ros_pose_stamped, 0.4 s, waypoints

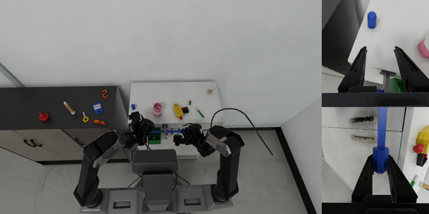R 330 -166 -16, 67 30 -68, 71 -1 70, 22. L 388 103 62, 88 16 -45, 21 -98 5, 45. Camera -81 -7 958, 52 -3 -86, -4 -100 1
right_pose: {position: {x: 0.3300, y: -0.1664, z: -0.0163}, orientation: {x: 0.610, y: 0.683, z: 0.367, w: 0.166}}
right_gripper: {position: 0.0220}
left_pose: {position: {x: 0.3881, y: 0.1030, z: 0.0623}, orientation: {x: -0.846, y: -0.103, z: -0.522, w: 0.033}}
left_gripper: {position: 0.0448}

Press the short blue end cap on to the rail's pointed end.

right_pose: {position: {x: 0.3298, y: -0.1666, z: -0.0162}, orientation: {x: 0.610, y: 0.683, z: 0.367, w: 0.166}}
right_gripper: {position: 0.0000}
left_pose: {position: {x: 0.4471, y: 0.1272, z: 0.0486}, orientation: {x: -0.859, y: -0.101, z: -0.499, w: 0.060}}
left_gripper: {position: 0.0440}
